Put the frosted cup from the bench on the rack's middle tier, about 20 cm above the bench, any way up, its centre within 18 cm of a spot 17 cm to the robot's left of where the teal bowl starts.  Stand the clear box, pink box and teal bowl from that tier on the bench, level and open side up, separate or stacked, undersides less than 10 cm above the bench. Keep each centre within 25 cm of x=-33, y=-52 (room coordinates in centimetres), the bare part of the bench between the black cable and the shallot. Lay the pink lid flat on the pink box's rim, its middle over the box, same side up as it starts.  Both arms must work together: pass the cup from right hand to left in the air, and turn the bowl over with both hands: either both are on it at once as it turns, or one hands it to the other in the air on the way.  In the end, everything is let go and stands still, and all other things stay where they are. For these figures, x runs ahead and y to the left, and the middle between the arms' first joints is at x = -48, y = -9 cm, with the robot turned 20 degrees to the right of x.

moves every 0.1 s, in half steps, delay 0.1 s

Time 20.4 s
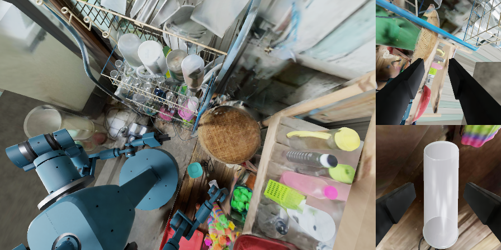C581 R563803146511597476408500460071e497725117 L465724264597484516478411540035e321729222

R499530494e498500506
R498506499
R502500501
hold
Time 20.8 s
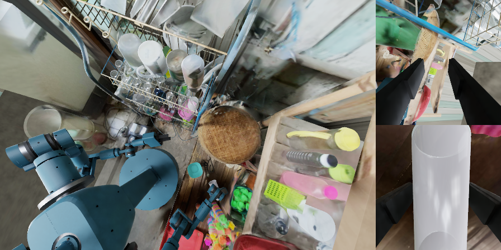C581 R563807146510597476408500460071e497725118 L465724264597484516478411540035e321729222

hold
hold
hold
R500500500500500500478
R500498500500500500478
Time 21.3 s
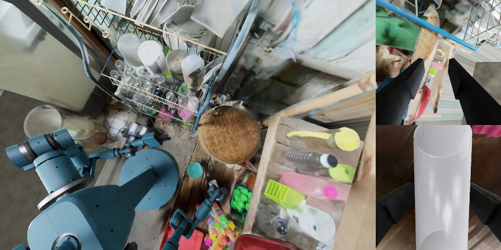C581 R563807146510597476408500460067e497725118 L465724264597484516478411540035e321729222

R500498500500500500486
R500500500500500500487
R500500500500500500487
hold
R504494508501496498490e498500499
R515476527505488494490e502500497
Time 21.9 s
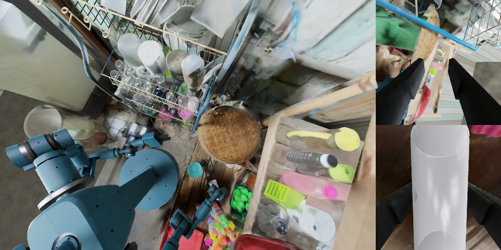C581 R563807146510597476409500460064e497725118 L465724264597484516478411540035e321729222

R527450554510478490490e506498492
R529428580514468485490e512496491
R522410606516458482490e511496489
R499398626519448482490e514496488
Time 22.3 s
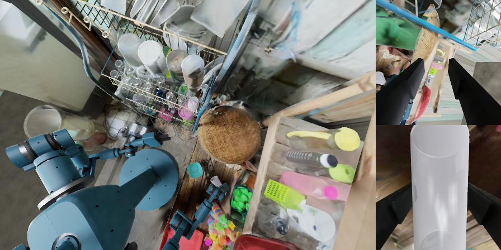C581 R568794161522597488419512443064e498724117 L465724264597484516478411540035e321729222

R469392638519438482490e514496485
R435392640518432483490e514496485
R399398634517428485490e511496486
R367410620515424487490e511496486
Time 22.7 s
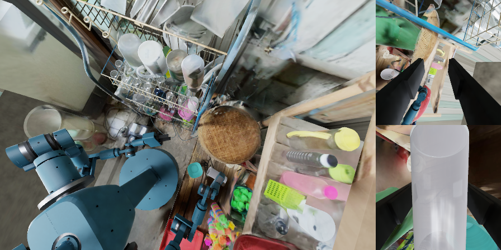C581 R558771190533593515456530415064e501723114 L465724264597484516478411540035e321729222

R344424597513424490490e509496485
R336440568509428492490e509498489
R340454543506436495490e507498490
R359468522504446498490e505498494
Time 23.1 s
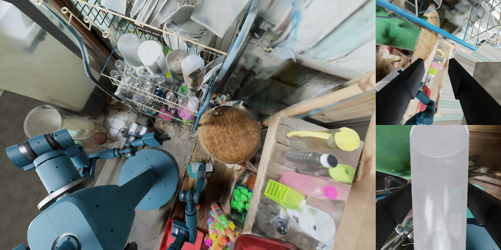C581 R526756209524588540508539408064e503722112 L465724264597484516478411540035e321729222

R394478509502460497490e504498495
R436488504501478498490e502500497
R476496499500492500490e501500498
R496500499
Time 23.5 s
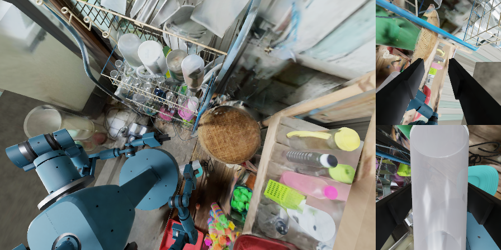C581 R507753211515588546531540414064e503722111 L465724264597484516478411540035e321729222

hold
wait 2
L515506474505506504500e505504506
L549526401518522509500e516512525
L572548315536542512500e530520546
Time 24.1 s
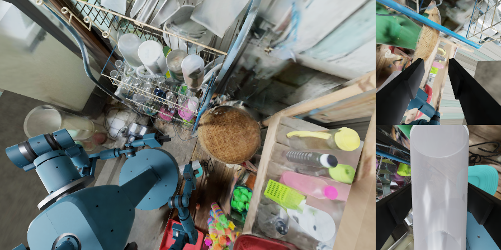C581 R506753211515588546532540414064e503722111 L469727255599486508484408536035e323730225

L565564262549554515500e538522559
L537574256556554513500e541520562
L506570292551548506500e535516552
L492546370533532503500e524508534
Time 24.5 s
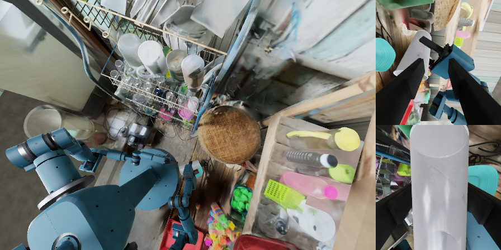C581 R506753211515588546532540414064e503722111 L478741206595499468500400502035e329734234

L495518451513512500500e509504515
L499502492
hold
hold
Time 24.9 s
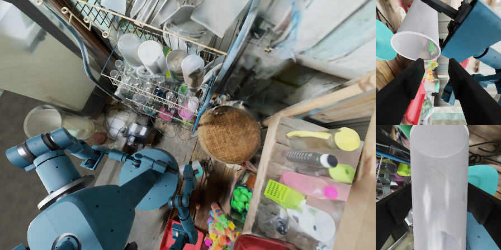C581 R506753211515588546532540414064e503722111 L477744200593502463500400496035e333735238

hold
L524502498500502500500e527504511
L568500500496506499500e576508529
L579494503497506498500e586508533
L542492505e547502518
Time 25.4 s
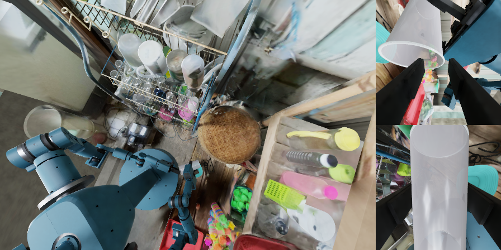C581 R506753211515588546532540414064e503722111 L485744200592501461500400497035e339736241

L510496500
hold
hold
hold
L500500500500502500465
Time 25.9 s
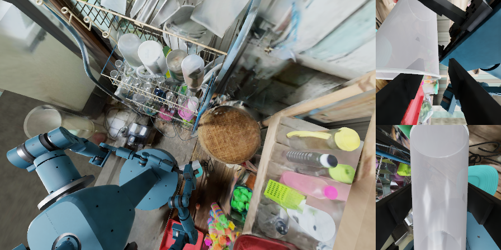C581 R506753211515588546532540414064e503722111 L489743201592500460499400497035e344736243

L500500500500500500465
L500500500500500500478
L500500500497500500490
L500500500497500500490
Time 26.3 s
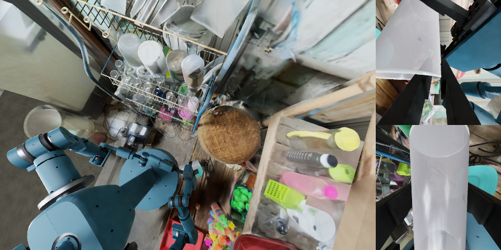C581 R506753211515588546532539414064e503722111 L489744200592501460499400496011e344736243

L500500500499500502490
hold
hold
hold
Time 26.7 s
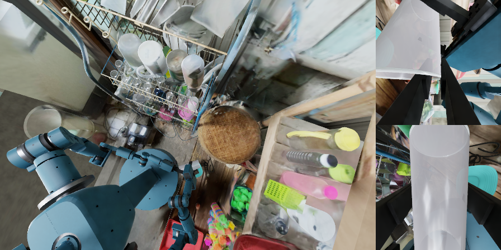C581 R506753211515588546532539414064e503722111 L489744200592501460500400496011e344736243

R500500500500500500514
R500500500500500500509
R500498500500500500505
hold
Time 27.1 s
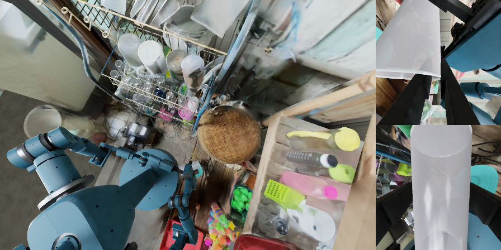C581 R506753211515588546532539414071e504722111 L489744200592501460500400498010e344736243

hold
hold
R501486496500498503500e510496497
R499456482501492508500e528486499
R500432470500486510500e541480499
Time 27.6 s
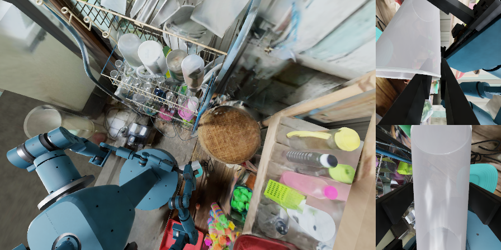C581 R506750209512588546532540414071e505721111 L489744200592501460500400497010e344736243

R501442476501488508500e534482501
R502472491e517490501
R501494498
hold
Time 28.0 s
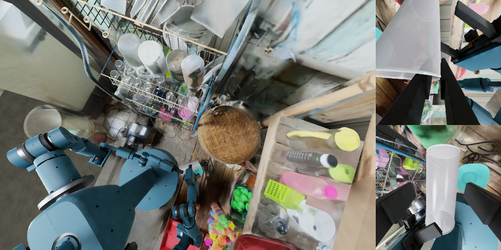C581 R506741206505588547535543417071e510719110 L489744200592501460500400497010e344736244

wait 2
L498504509507498498491e498500503
L496516535526494500491e487500510
L491528571549488502491e476500522
L484532612571480499491e464498530
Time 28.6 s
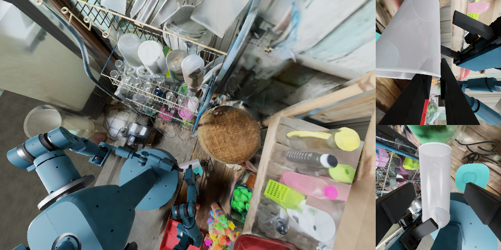C581 R506741206505588547535543417071e510719110 L488746206593506463500401483010e342736245

L476526646586474500491e456498534
L466510678593470504491e451494543
L457482697596468503491e451492548
L447456699592464502491e452490546
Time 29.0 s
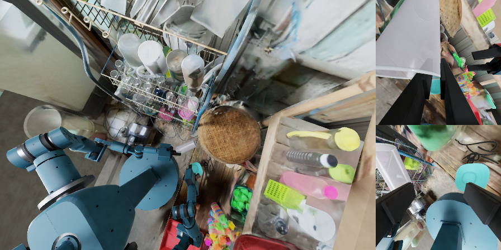C581 R506741206505588547535543417071e510719110 L483749239597523493511432427010e334735253

L440436689584464502491e455488541
L438426659572468502491e462488536
L447432618552474502491e472490526
L467458568530484500491e485494516
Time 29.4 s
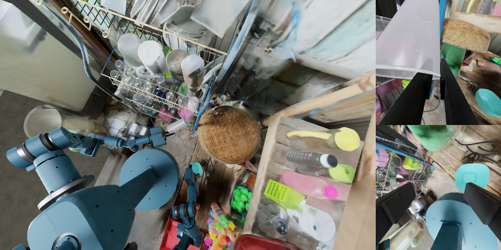C581 R506741206505588547535543417071e510719110 L470736276594517531533483407010e325733261

L487484523510494500491e495498506
L498498503
hold
hold
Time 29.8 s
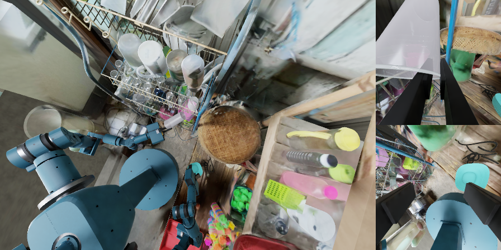C581 R506741206505588547535543417071e510719110 L468732282592515537538492408009e324733263

hold
L500498523500494500491e505502496
L498494582502478504491e523506493
L488492650501458508491e546510490
L471496695496444512491e567510489
L446508711489436517492e582510485
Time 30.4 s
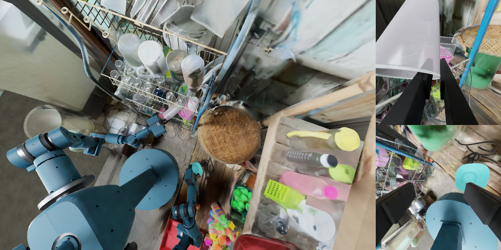C581 R506741206505588547535543417071e510719110 L465732305581519556558495419009e330734261

L421524697480436523492e592506482
L408542659470440525492e597502482
L409558609460450525492e597496482
L425566558454464523492e592492482
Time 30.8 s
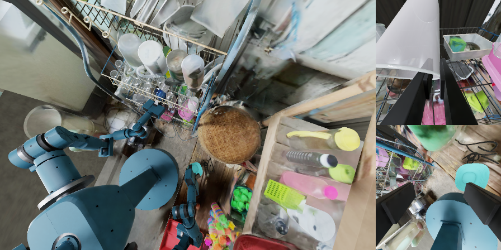C581 R506741206505588547535543417071e510719110 L447740342543544579588498453009e348735258

L444560520458476518492e579490483
L464546498466484512492e559490485
L482528491478492506492e536494492
L495508496492498501492e514498498
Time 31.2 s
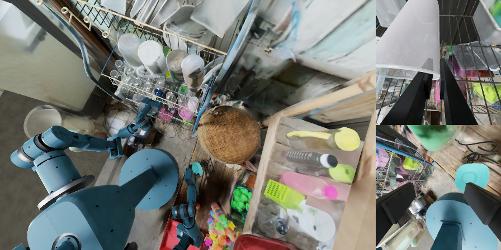C581 R506741206505588547535543417071e510719110 L436752346523570568595499468009e363733255

hold
hold
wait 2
L500514503e495502494
L500540507503502500492e482504484
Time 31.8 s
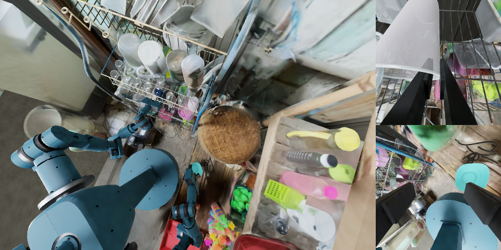C581 R506741206505588547535543417071e510719110 L436753346523570567595499469009e364733254

L498548506504504501492e476504482
L497528500e486502489
L498506499
hold
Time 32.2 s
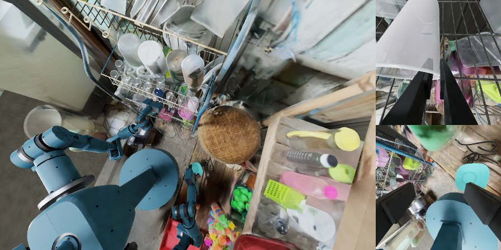C581 R506741206505588547535543417071e510719110 L436760347524569568594500467009e362733252

hold
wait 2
R501500498498500499469 L500500500500500500526
R500500500500500500469 L500500500500500500526
R502498501500500500481 L500500500500500500518e488502516
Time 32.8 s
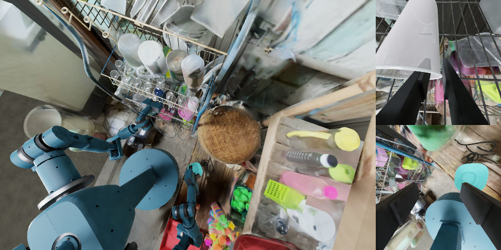C581 R506741206505588547536542417046e510718110 L436760347524569568594500467031e361733252

R501500498500500500494 Le488502516
hold
hold
hold
